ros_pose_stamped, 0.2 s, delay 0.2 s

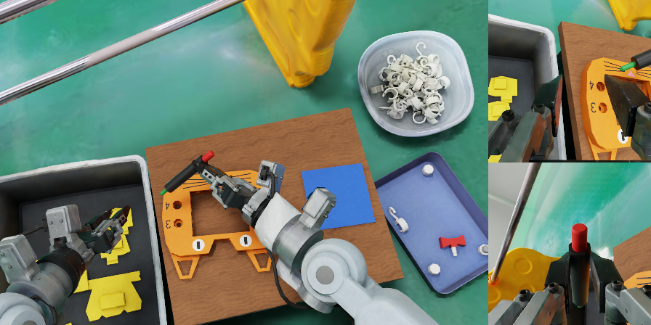R 457 63 293, 79 56 -25, 11 -53 -84, 18. L 413 219 268, 63 -43 -64, -13 -88 46, 37. Camera 114 61 1193, 35 -8 -94, -21 -98 0
right_pose: {position: {x: 0.4572, y: 0.0631, z: 0.2933}, orientation: {x: -0.772, y: 0.172, z: -0.413, w: 0.451}}
right_gripper: {position: 0.0177}
left_pose: {position: {x: 0.4128, y: 0.2187, z: 0.2680}, orientation: {x: 0.907, y: 0.021, z: 0.342, w: 0.247}}
left_gripper: {position: 0.0372}

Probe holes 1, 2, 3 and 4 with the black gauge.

right_pose: {position: {x: 0.4732, y: 0.0190, z: 0.2849}, orientation: {x: -0.628, y: 0.441, z: -0.290, w: 0.572}}
right_gripper: {position: 0.0028}
left_pose: {position: {x: 0.4199, y: 0.1341, z: 0.2968}, orientation: {x: 0.784, y: 0.315, z: 0.375, w: 0.381}}
left_gripper: {position: 0.0360}
